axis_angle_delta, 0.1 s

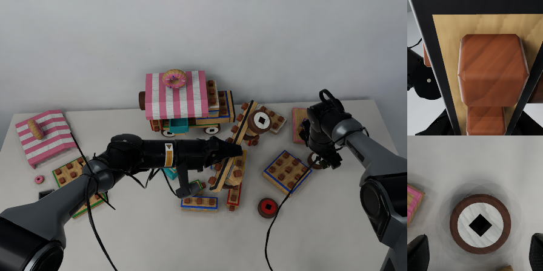R 414 -323 55, 9 -25 -96, -94 -34 0, 71. L 334 -62 223, 13 -95 -29, 28 31 -91, 31. Camera 14 15 800, 54 -3 -84, -5 -100 0

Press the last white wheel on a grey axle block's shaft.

right position: 0.0 0.0 0.0; rotation: -0.34 -0.51 -0.79 0.1; gripper: 7.1
left position: -0.3 0.1 -0.9; rotation: -0.19 0.96 -0.18 2.7; gripper: 0.0
